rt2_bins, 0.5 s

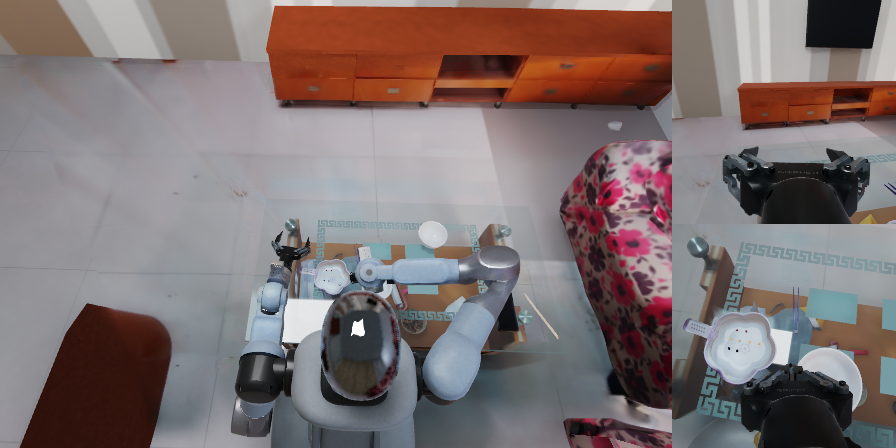R 385 -45 87, 29 5 -96, 18 -98 0, 6. L 537 205 147, 95 -16 -28, -16 -99 0, 103. Camera -97 42 1384, 48 1 -88, 3 -100 1

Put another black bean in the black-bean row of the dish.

0 130 195 103 128 128 128 251 128 128 128 128 128 128 0
